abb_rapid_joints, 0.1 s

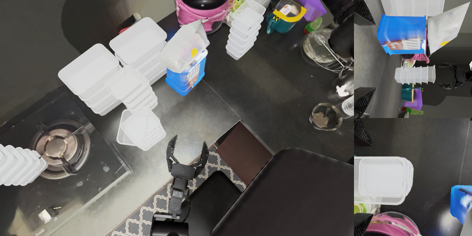R joints -65 -57 44 -43 23 -30 92, 485 -570 238, 1 -1 -100, 99 15 1, 103. L joints 4 13 -45 -68 3 -39 -10, 304 -126 74, 57 -82 0, -82 -57 1, 98. Camera 181 51 891, 24 -21 -95, -66 -75 0
T_ROB_R: MoveAbsJ [-65.2,-57.4,43.9,-43.2,23.3,-30.0,92.5], vmax, fine, tool0;
T_ROB_R: g_MoveTo 103.0;
T_ROB_L: MoveAbsJ [4.3,12.9,-45.0,-67.5,2.9,-39.2,-10.4], vmax, fine, tool0;
T_ROB_L: g_MoveTo 98.4;

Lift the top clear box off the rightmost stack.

T_ROB_R: MoveAbsJ [-65.8,-56.1,44.4,-40.0,24.0,-30.7,91.5], vmax, fine, tool0;
T_ROB_R: g_MoveTo 97.9;
T_ROB_L: g_MoveTo 98.2;
